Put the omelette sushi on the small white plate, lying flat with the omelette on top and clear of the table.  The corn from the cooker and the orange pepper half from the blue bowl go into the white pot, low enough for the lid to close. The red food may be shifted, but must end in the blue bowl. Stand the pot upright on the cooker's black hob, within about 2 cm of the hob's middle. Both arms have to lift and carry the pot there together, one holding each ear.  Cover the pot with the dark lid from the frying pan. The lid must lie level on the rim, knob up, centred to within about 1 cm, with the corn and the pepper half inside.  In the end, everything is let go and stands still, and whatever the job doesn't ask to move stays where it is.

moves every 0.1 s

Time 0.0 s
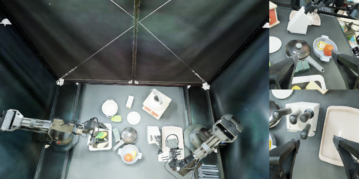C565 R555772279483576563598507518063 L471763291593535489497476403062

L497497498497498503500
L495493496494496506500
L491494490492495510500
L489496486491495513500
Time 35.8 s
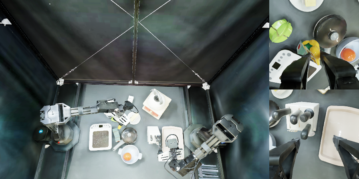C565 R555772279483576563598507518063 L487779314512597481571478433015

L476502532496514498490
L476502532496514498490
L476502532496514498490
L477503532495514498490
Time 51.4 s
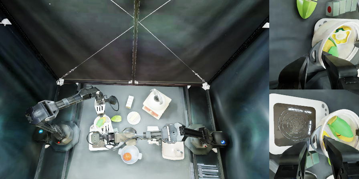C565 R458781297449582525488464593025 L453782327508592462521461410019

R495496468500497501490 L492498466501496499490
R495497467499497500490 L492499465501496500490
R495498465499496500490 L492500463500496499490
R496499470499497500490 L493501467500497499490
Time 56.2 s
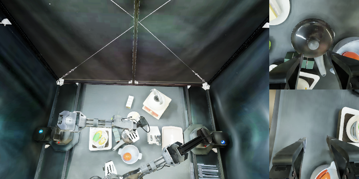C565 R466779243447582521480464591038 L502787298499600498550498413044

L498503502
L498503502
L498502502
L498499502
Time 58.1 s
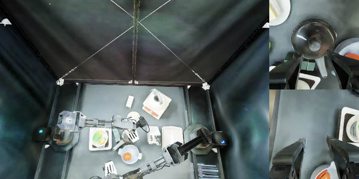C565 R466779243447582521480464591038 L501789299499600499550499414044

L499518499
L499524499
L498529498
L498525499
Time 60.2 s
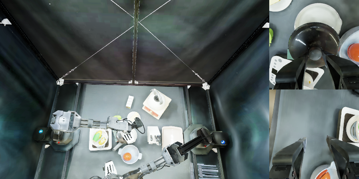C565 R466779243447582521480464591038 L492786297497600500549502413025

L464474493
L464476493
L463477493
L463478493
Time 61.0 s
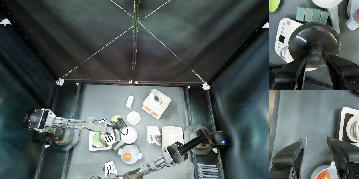C565 R466779243447582521480464591038 L466772292498600500550501413025

L465484493
L468487494
L480492497
L483497498
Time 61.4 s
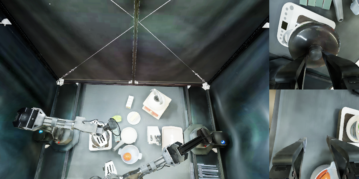C565 R466779243447582521480464591038 L456768290499600500549501413025

L483501497
L483502496
L488501498
L494504499
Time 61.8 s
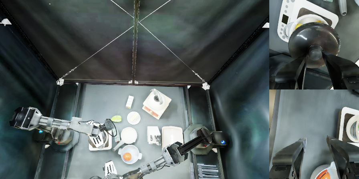C565 R466779243447582521480464591038 L451769289499600500549501413025

L498507500
L500509500
L500509500
L500509500
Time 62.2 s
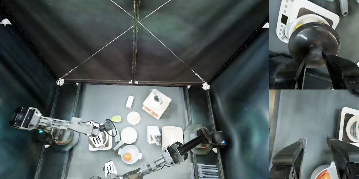C565 R466779243447582521480464591038 L451771289499600500549500413025

L500510500
L499507500
L500504500
L500503500
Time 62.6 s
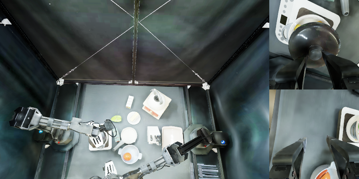C565 R466779243447582521480464591038 L451773289499600500549500413025

L500503500
L500503500
L499503500
L499502500
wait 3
L501506505
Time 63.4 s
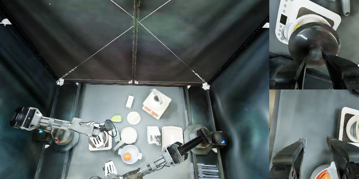C565 R466779243447582521480464591038 L451773289498600500550501413025

L502511511
L502517511
L502520509
L501515504
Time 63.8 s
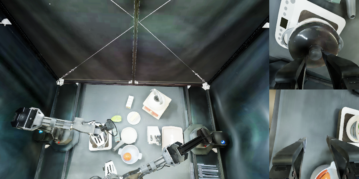C565 R466779243447582521480464591038 L451779291498600500550501413025

L501508502
L501503502
L501501502
L500501502
L500501502
L500501502500500500518
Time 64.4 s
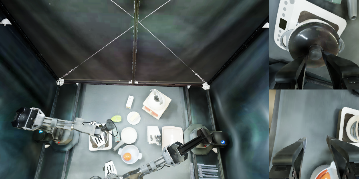C565 R466779243447582521480464591038 L452780291498600500550501413026

L501501502500500500518
L500501502500500500514
L500500502
hold
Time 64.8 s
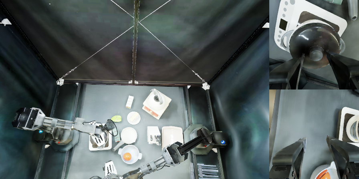C565 R466779243447582521480464591038 L452781292498600500550501413042

hold
hold
L502491499
L504482499
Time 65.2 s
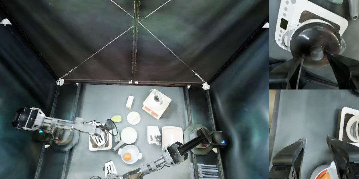C565 R466779243447582521480464591038 L451780292497600500550501413042

L505469499
L504461499
L502462499
L501467499
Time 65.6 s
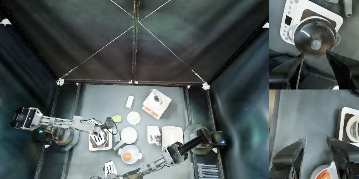C565 R466779243447582521480464591038 L451770292496600500550502413042

L502479499
L503488498
L503493498
L503494498
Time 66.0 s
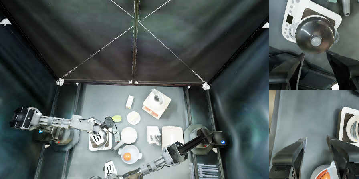C565 R466779243447582521480464591038 L451767292496600500550502413042

L503494498
L503494498
L503495498
L501497499
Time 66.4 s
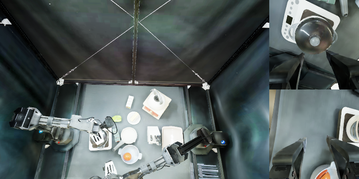C565 R466779243447582521480464591038 L452766292498600500550501413042

hold
hold
hold
hold
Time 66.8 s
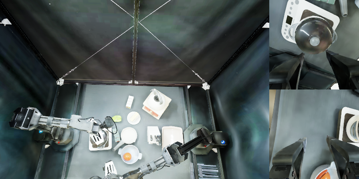C565 R466779243447582521480464591038 L452765292498600500550501413042

hold
hold
hold
hold
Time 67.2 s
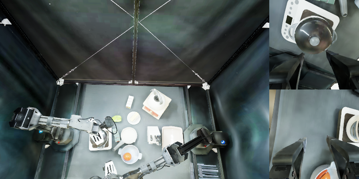C565 R466779243447582521480464591038 L452765292498600500550501413042

hold
hold
hold
hold
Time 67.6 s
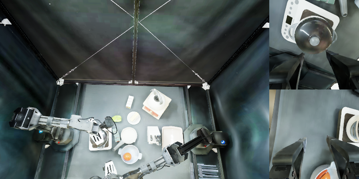C565 R466779243447582521480464591038 L452765292498600500550501413042

done
